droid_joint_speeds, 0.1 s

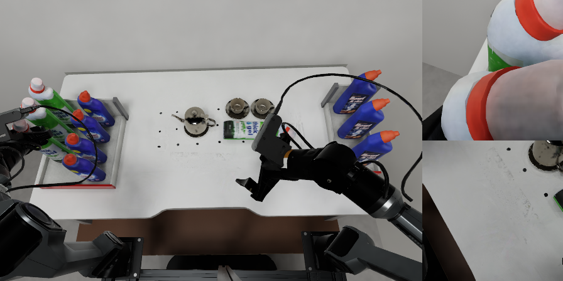R joints 45 66 -57 15 48 -23, 187 -72 280, 31 55 -78, 87 -50 -1, 92. L joints 51 86 -52 -62 26 79, 325 548 210, 71 25 -66, 33 -94 0, 65. Camera -11 7 862, 41 2 -91, -2 -100 -3

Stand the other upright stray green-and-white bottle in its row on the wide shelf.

[0.00, 0.00, 0.00, 0.00, 0.00, 0.00, 0.08, -0.01, 0.05, 0.04, -0.17, -0.05, 0.18, 0.75]
